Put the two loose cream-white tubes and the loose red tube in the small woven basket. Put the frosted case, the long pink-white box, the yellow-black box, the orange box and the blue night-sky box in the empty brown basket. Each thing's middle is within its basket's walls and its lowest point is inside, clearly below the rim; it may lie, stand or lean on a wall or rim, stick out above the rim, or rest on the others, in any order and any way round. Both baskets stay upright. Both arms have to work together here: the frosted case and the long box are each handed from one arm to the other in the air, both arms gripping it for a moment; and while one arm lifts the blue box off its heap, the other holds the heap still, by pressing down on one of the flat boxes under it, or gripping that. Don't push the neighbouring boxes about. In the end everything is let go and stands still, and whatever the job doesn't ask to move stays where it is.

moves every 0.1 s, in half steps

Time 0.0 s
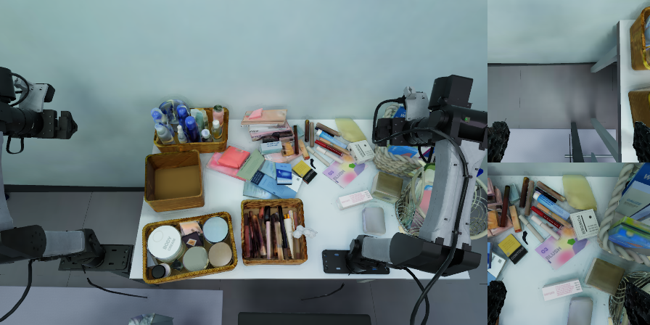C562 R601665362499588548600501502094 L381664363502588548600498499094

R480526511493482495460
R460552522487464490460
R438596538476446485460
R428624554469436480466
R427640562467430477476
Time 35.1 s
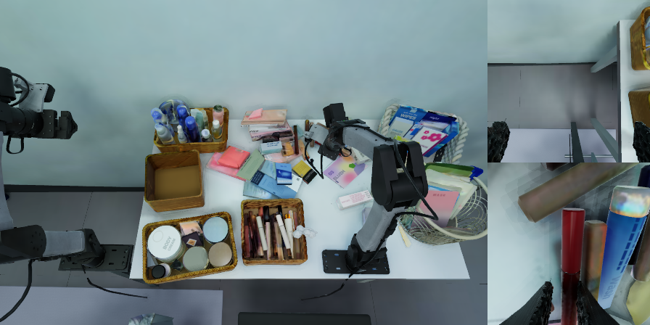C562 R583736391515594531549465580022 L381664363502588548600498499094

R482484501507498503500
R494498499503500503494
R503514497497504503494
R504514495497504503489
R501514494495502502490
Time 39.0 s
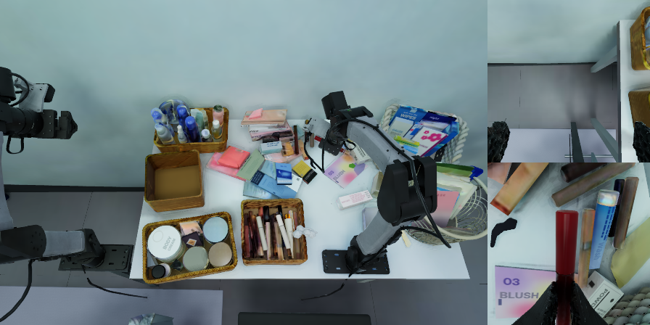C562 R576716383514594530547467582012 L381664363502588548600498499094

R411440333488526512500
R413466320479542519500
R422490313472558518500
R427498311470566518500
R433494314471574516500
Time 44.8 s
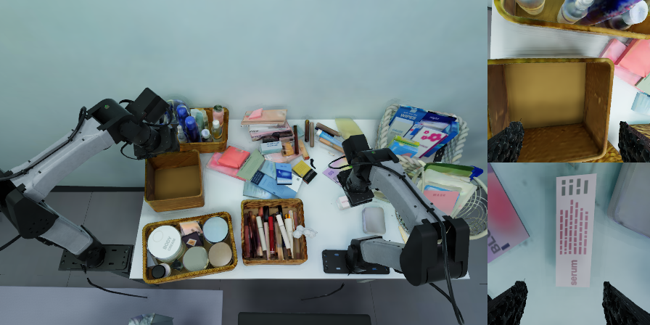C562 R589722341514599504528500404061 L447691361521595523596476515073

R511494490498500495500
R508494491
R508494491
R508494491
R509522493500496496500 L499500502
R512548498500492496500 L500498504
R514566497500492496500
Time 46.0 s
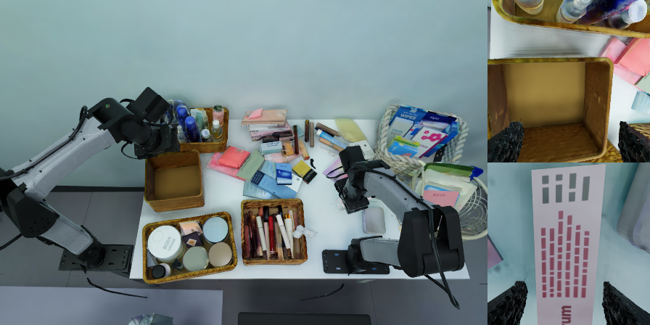C562 R591736340516599504529499404061 L447691361520595523596476515073

R507520505
R505512502
R506506501501502498494
R505504498499502497494
R505504493497502497488
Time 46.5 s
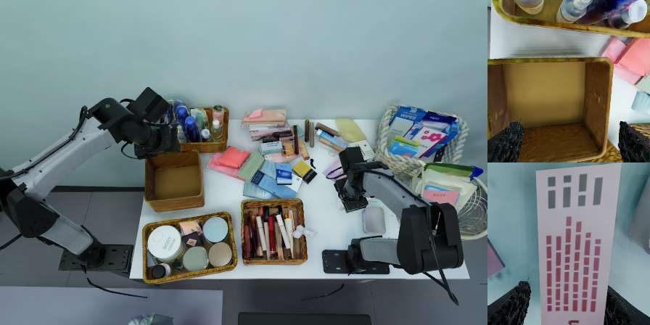C562 R591738341515599505528501404056 L447691361520595523596476515073

R505504493497500497488
R505504493499500497488
R505504493499500497488
R505504493499500497488
R504502495499500497488
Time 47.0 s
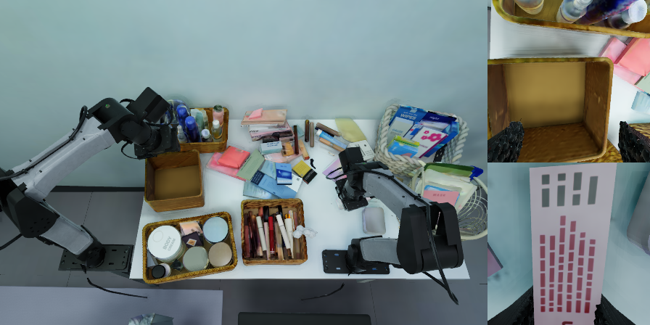C562 R591738340515599505528500404035 L447691361520595523596476515073

R504502495499500497488
R504502495499500497494
R504502495499500497494
R504462495501500498494 L518494495504498480512
R504422495503500499504 L535488489508496462512
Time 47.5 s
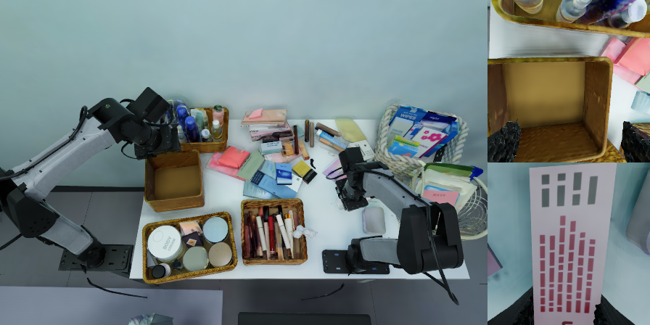C562 R592737340516599505528500404034 L448692360522595522596475515080

R499382493503496499500 L565482480509500439507
R492358494503494499500 L593462482513502416500
R440376487511484520500 L617446486515506400500
R391400479518472538500 L630438487517508392500
R348412499539464556500 L633432486517508390500
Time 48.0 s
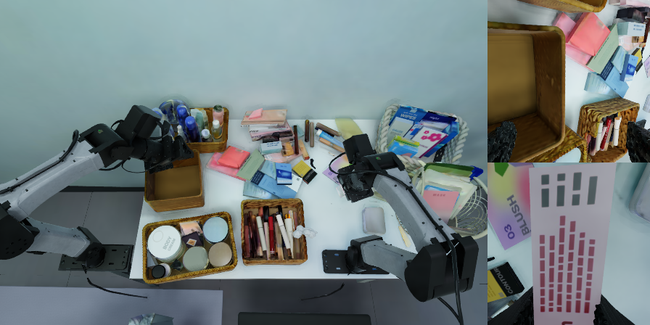C562 R586717343510598517534513407034 L459693355555581522580442513084

R327410531556462566500 L634422484519510386500
R325422541561464570500 L620412485521508387500
R327436540559464569500 L609402486522504390500
R334436526557460570500 L592410499523496397500
R335418522558456573500 L584418508521488402500
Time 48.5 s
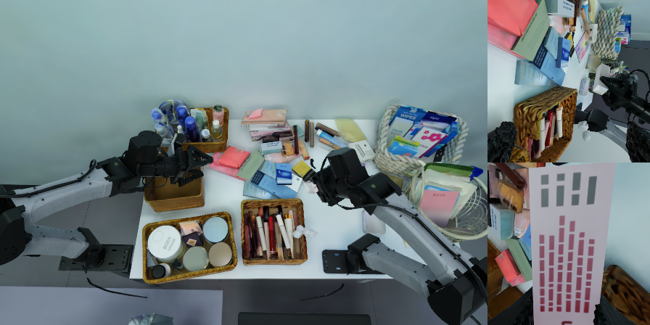C562 R557709345471586542544551426034 L477694350587544523543410511084

R340394516564448574500 L585426511518490408500
R344382506568440573500 L585434504514492412500
R351378492568436573500 L586424509514496428500
R356374481568434573500 L582410512517498442500
R356380474567432573500 L558388508519504452500
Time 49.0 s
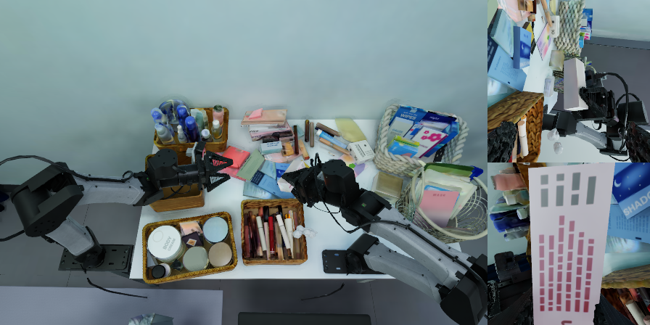C562 R532701344429552548535585461034 L496696350596514523512401510084

R356386470565430572500 L540368502522508455500
R365386465565432572500 L519412497516508472500
R374378458567432573500 L509470493508506492500
R394352458564440574500 L503492493503504497500
R408322462562448577500 L502492495
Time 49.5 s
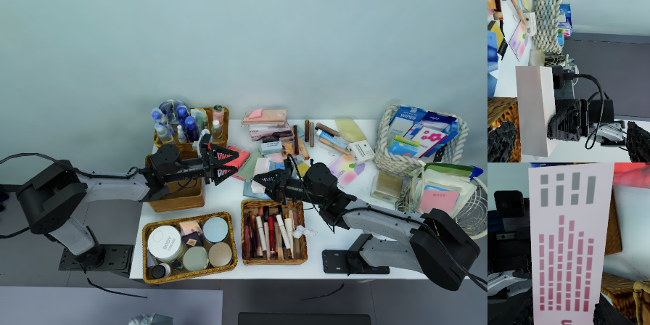C562 R512699342408525530520597484034 L499689351598505521504400505084

R437338464551460564500 L502488495504504495500
R462360468542472549500 L502486495504502495500
R489416486525488528500 L502484495507502494500
R504476506508502508500 L502484496507502494500
R504488506505502504500 L502482496507502494500
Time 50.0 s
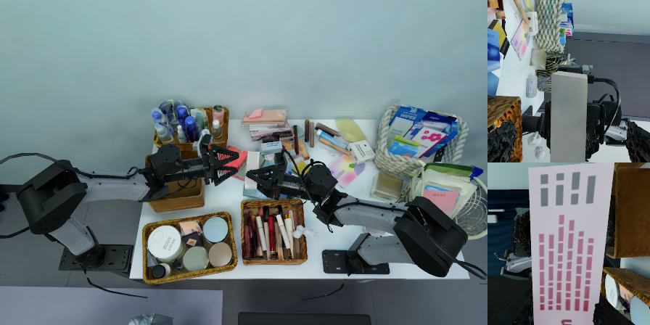C562 R506689341403505523504600496034 L499689351598506521505400506084

R502488501505500504500 L502482496505502493500
R501482498507498505500 L502482496505502493500
R500480500507498505500 L502480496505502493500
R500478500508498506500 L502482496505502493500
R500476500508498508500 L502480496505502493500
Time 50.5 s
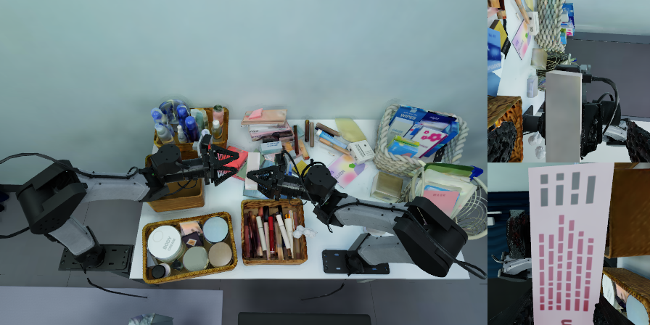C562 R506691341403507524506600495034 L499689351598507521506400506084

R499474497509498508500 L502480496506502492500
R499474497509498508500 L502480496506502492500
R499474497509498508500 L502480496506502492500
R499474497509498508500 L502480496506502492500
R499472497509498508500 L502480496506502492500
R499472497509498508500 L502480496508502492500
R499474497509496508500 L502480496506502492500
R499474497509498508500 L501482498505500493500
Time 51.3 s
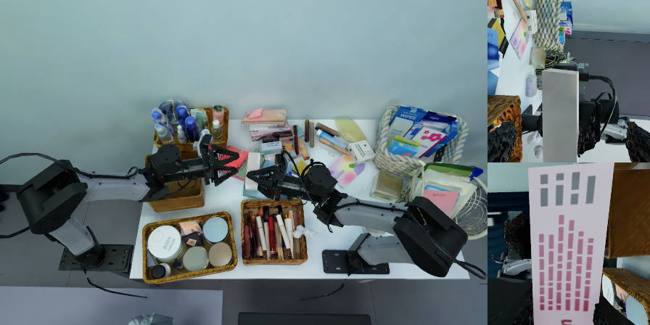C562 R506691341403507524506600495034 L499689351598506520505400505084

R499472497509498508500 L501484498504500495500
R497474497509496508500 L501486498504500495500
R497472497509496508500 L501486498504500495500
R497472497509496508500 L501486498504500495500
R497472497509496508500 L501486498504500495500
R497472497509496508500 L501486498504500495500
R497472497509496508500 L501486498504500495500
R497474497509498508500 L501488498
R498478499508498506500 L500492500
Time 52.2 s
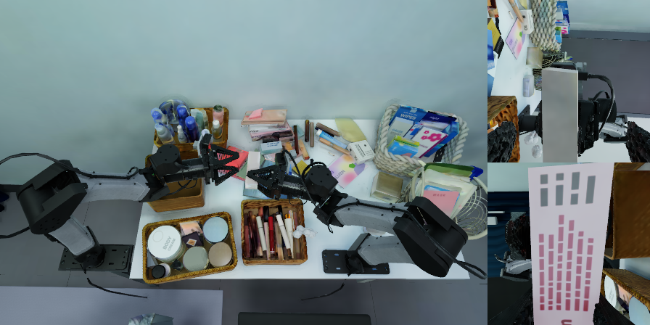C562 R506689341403505524504600497034 L500688350598504520503400504084

R498484499505498504500 L500494500
R498488499
R498488499
R498488499
R498488499
R498488499
R498488499
R499488497
R497490497
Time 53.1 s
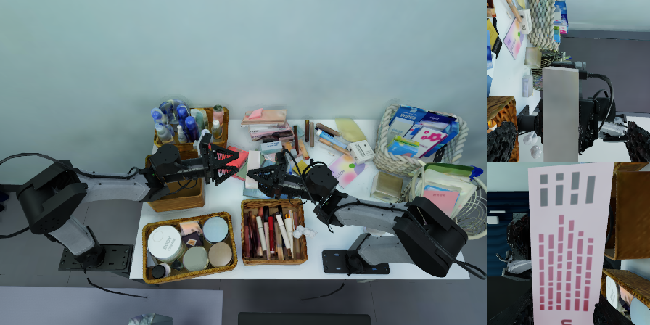C562 R506689341403504524503600497034 L500687350598503520502400503084

R496490498
R498490499
R498490499
R498490499
R498490499
R498490499
R498490499
R498490499
R498490499 L512510503498502504500
R498490499 L524522506496502505500
R498490499 L544526510495504507500
R498490499 L559540515494506508500
R498492499 L561540516495506507500
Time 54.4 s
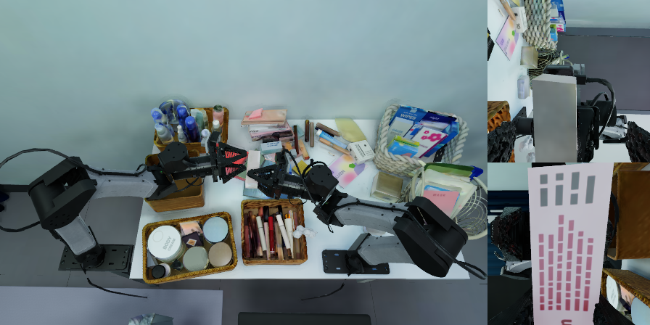C562 R506689341403503524503600497034 L506687352598502518501400502084

R498494499 L555538513495504507500
R498496499 L540534509495504507500
R498496499 L530530506495502507500
R499496497 L516524507496500505494
L511522505498500504494
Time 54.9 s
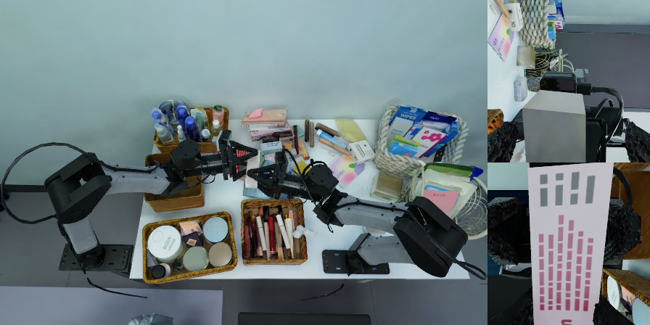C562 R506688341403503524503600498034 L513687353599501516500400501080

L507524503496500505488
L507524503496500505488
L505524502496500505488
L505524504496500505488
L505524504496500505488
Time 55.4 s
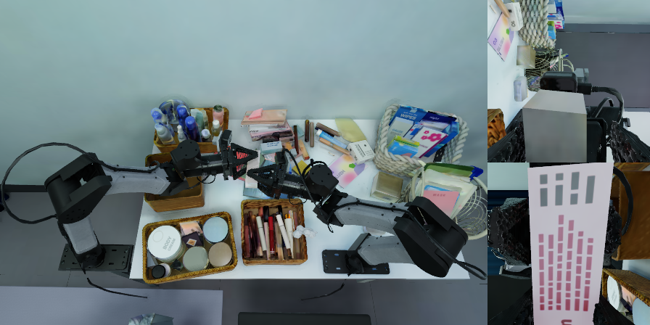C562 R506688341403503524503600498034 L513687353599501515500400501058

L505526504496500505488
L505526504496500505488
L505524504496500505488
L505524504496500505488
L505524504496500505488
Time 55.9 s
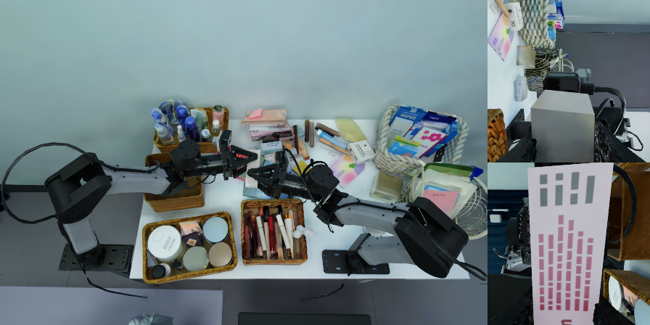C562 R506687341403502524502600499034 L513687353599501515500400501036

R501504503 L505524504496500505488
R501508503 L505524504496500505488
R499508502 L505524504496500505488
R498508499 L505524504496500505494
R498506499 L504522502498500505494
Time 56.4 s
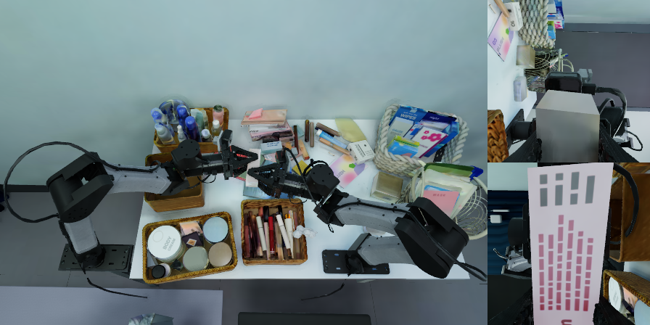C562 R506687342403502524502600499034 L513687353599500515500400502032

R498506499 L502520501498500505494
R498504499 L502520501498500505504
R498504499 L502520501498500505500
R498504499 L502520501498500505500
R497504497 L503520499498500505500
R497504497 L502520501498500505500
R499504497 L500520500498498505500
R497504497 L501518498498498505500
R497504497 L501518498498498505500
R497504497 L500518500498498505500
R497502497 L501518498498498505500
R497504497 L501518498498498505500
R497502497 L500518500498498505500
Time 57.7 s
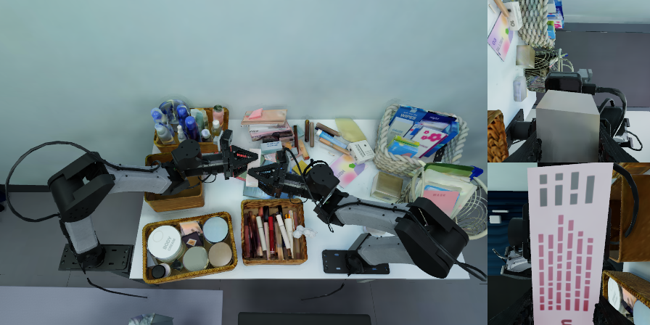C562 R506687342403503524502600499034 L513687354599500515500400502032

R498502499500500500540 L500508500498500504500
R500500500500500500540 L500498500500500500500
R528484480510494502535 L458486501503498499500
R559470460517488505513 L417466501504494495500
R586486457514492493507 L387468499506490511500
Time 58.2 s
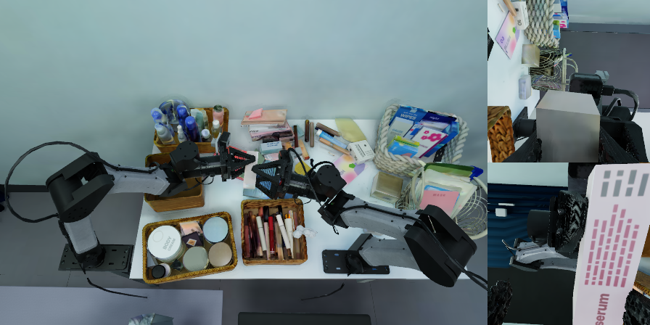C562 R511682339402498522499600505085 L509689353599502516502400503032

R603516469505500478500 L369468504507486529500
R586528487499510462500 L376488518506480551500
R568558499486514446500 L385508519504476565500
R568590519475528428500 L386520520502476575500
R581602533472540420500 L388514527502474581500
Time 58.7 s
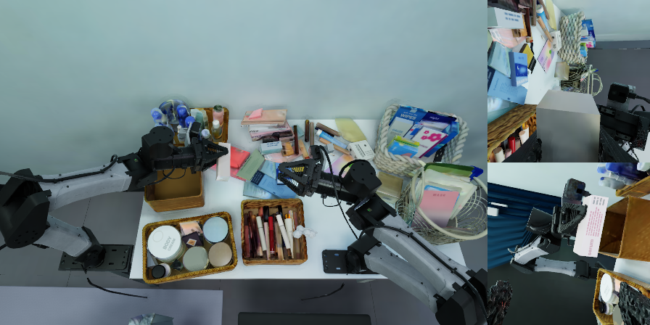C562 R526673338405505530510598516085 L491685357593525526526403500032

R601620529469546410500 L376512520500476585500
R612638523466548402500 L361520509498476589500
R623640514465548400500 L346540498493476595500
R633634506466546398500 L335548493492476599500
R641634496459538393500 L334576491488478604500
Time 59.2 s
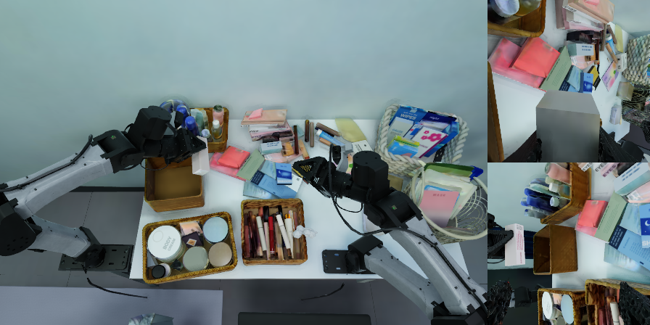C562 R544684344431551552558581497085 L471686362563568538572431507032

R649632489455530389500 L333602493486478607500
R655622469446516389500 L357654477484484598500
R658608447441504391500 L379686462483490584500
R659580425438490397500 L429670473491490551500
R655564410432482401500 L476642494501488522500
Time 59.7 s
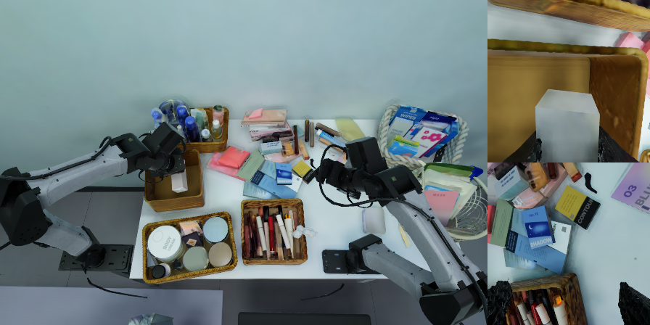C562 R567699343478590538591533477085 L452715358520593531595474516032

R653550405432476407500 L510600517512488503500
R651542404429474408500 L522574525516488494500
R650540406430474411500 L517558521514488493500
R650534411431474413500 L511554516511490494500
R643554412442478429500 L502534510508490497500
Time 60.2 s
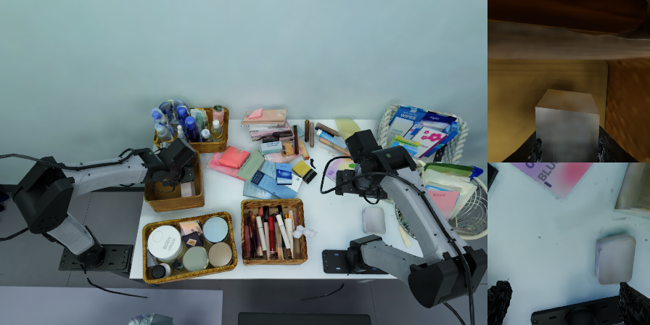C562 R587704336515598513598487485085 L456730359520592534595474516032

R637578411450484445500 L495516507508490497500
R616592435465488461500 L501496498502498496515
R591584476484490476500 L503490488495504496515
R557550499494490484500 L487456490495502496510
R537528496493492486500 L472420494498498495500
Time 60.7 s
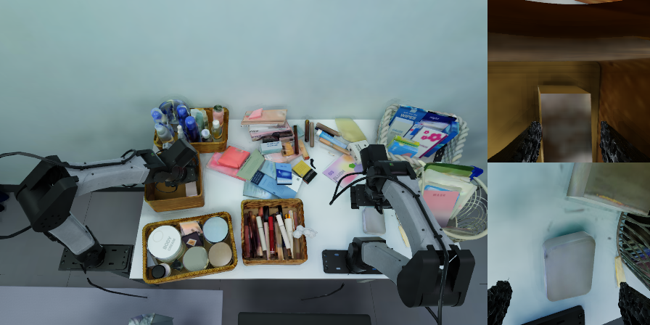C562 R605718332533594504594467491085 L459730360523591534594471515046

R521520481486496487500 L459376495501498492500
R518524464478504490500 L448346490504498491500
R517526457474506491500 L442334483503500488500
R516524453474506491500 L438340473500504491500
R516520453475506491500 L438372467495504496500
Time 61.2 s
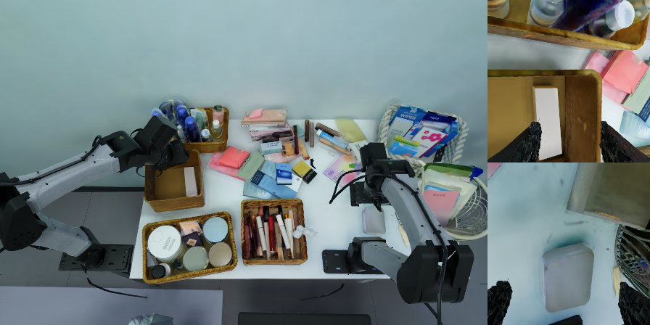C562 R606719334534594506594466492085 L455701363533585541591460513046

R516518453478506490500 L442400462495504498500
R516518453478506490500 L453446462490504502500
R517518451475506491500 L461476465489502504500
R517518451475506491500 L476500470491502507500
R515518450475506491500 L490514472491504507500
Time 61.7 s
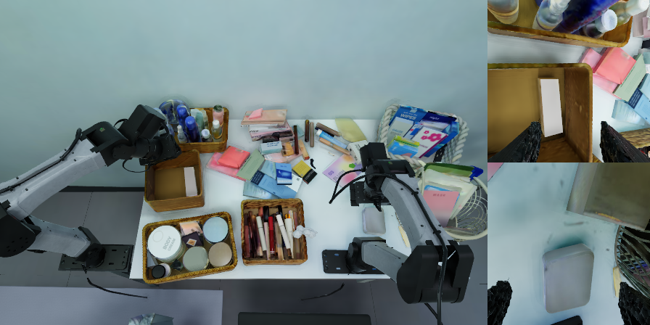C562 R606719335534594506594466492085 L451693360533586538591460512046

R517518451477506492500 L493510477493504506500
R517518451478506490500 L491508481494502504500
R517518451478506490500 L488506482494502504500
R515518450475506491500 L486504483494500504500
R514518452477504492500 L486504483494500504500
R516516453477504492500 L486504483494500504500
R516516453477506492500 L486502483494500504500
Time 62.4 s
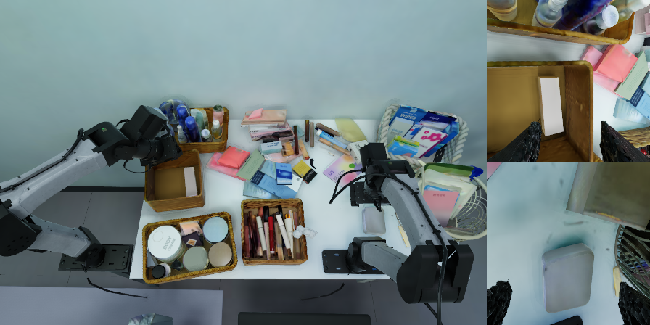C562 R606719334534594506594466492085 L452694360533587537591461511046

R514516452477506492500 L486502483494500504500
R514516452477506492500 L489502486
R514516452477504492500 L490500487
R516516453478504490500 L492498488
R516516453478504490500 L491498490
R514516452477504492500 L491498490
R514518452477504492500 L491498490
R514518452477504492500 L491498490
R514516452477504492500 L491498490
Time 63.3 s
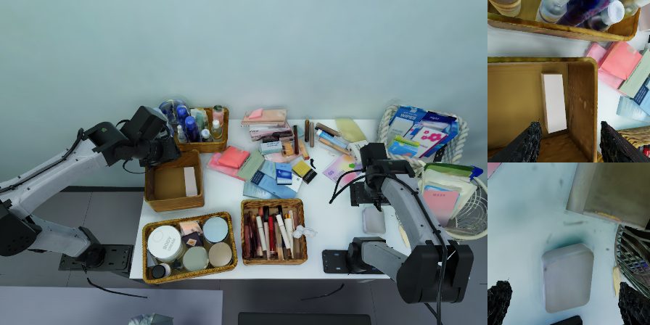C562 R606719334534594506594466492085 L451695359532588535592462512046

R514516452477504492500 L493498491
R514516452477504492500 L494496493
R514516452477504492500 L495494496
R514516452477504492500 L497494497
R514516452477504492500 L497494497
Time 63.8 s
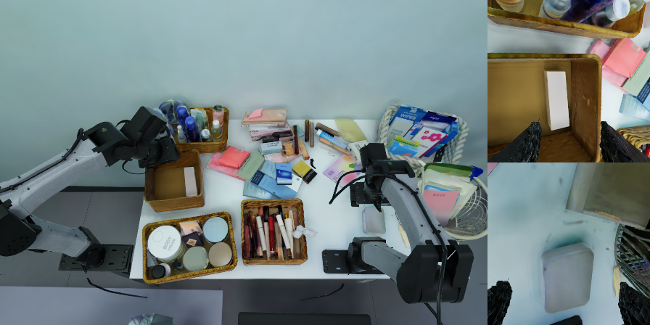C562 R606720334535594505594466492085 L451695358531589534592463512046

R515514456480504491500 L497492497
R512510464481504494500 L497492497
R508506473486504496500 L497492497
R505502478490504498500 L498492499
R504502480490504498500 L498492499
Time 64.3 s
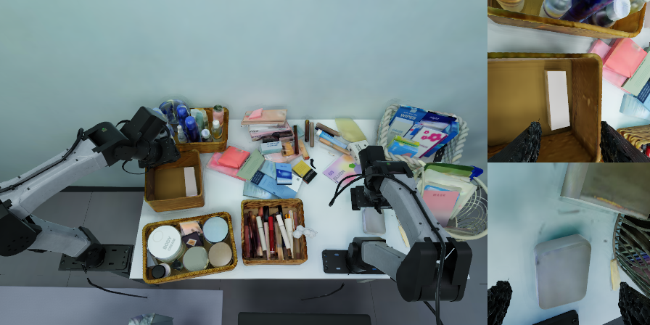C562 R608721331537593500593463493085 L451695358531589534592463512046

R502502479490502498500 L498492499
R502502481492502499500 L498492499
R502502481492504499500 L498492499
R502502481492502499500 L498492499
R502502481492502499500 L498492499
R502502481492502499500 L498492499
R502502481492502499500 L498494499
R502502481492502499500 L500496500
R503502484492502499500
R501500487495502498500
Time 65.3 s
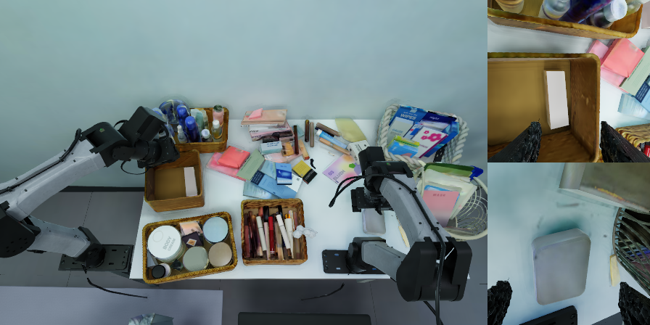C562 R608721329538593498592462494085 L450694358532588534592462512046

R501500492
R500500496
hold
hold
hold
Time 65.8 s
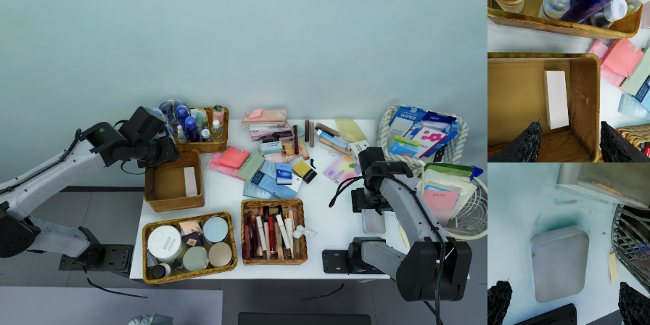C562 R608721329538592497592462493085 L450694358532588534592462512046

R498514521513496516500
R492526544526492531500 L500500500
R497542547528490541500
R497548551529486543500
R498552545522482540500
